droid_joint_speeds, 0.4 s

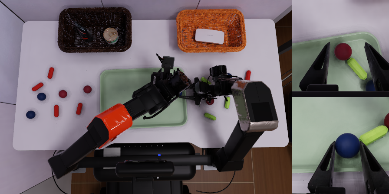R joints 4 122 -50 13 72 -87, 289 -158 29, 1 96 -27, 100 -1 0, 34. L joints -57 142 -130 39 32 -40, 371 -100 86, 70 -16 -69, -17 -98 6, 49. Camera 145 -2 874, 15 -1 -99, -2 -100 0

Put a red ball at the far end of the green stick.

[0.00, -0.05, 0.00, 0.00, 0.01, 0.00, 0.47, 0.00, 0.00, 0.00, 0.00, 0.00, 0.00, 0.47]
